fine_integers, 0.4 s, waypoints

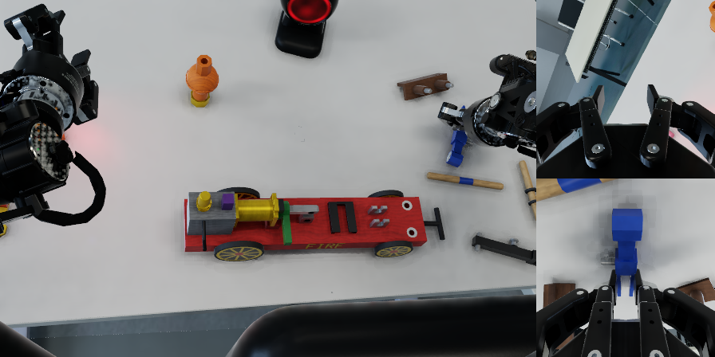R 488 -330 22, 44 -20 -88, 40 91 -1, 21. L 483 294 244, 88 -9 -47, -45 -46 -76, 52. Camera 3 197 883, 41 -18 -89, -9 -98 16
48818,-33049,2215,5457,25924,-1467,2056,48314,29393,24350,-19795,12711,-12652,5247

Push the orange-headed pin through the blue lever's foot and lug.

48731,-33244,3215,5576,25896,-1493,0,48327,29400,24372,-19815,12714,-12641,5403
